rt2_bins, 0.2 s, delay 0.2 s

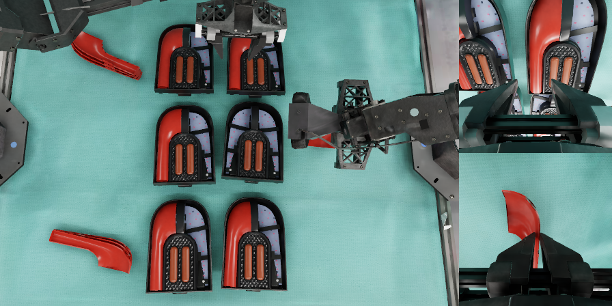R 35 -227 50, 25 0 -97, 97 -2 25, 4. L 164 -29 96, -18 8 -98, -1 -100 -8, 46. Camera -192 -10 791, 23 -1 -97, 1 -100 1

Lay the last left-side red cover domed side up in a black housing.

0 126 136 143 145 152 106 255 112 139 154 95 130 126 78
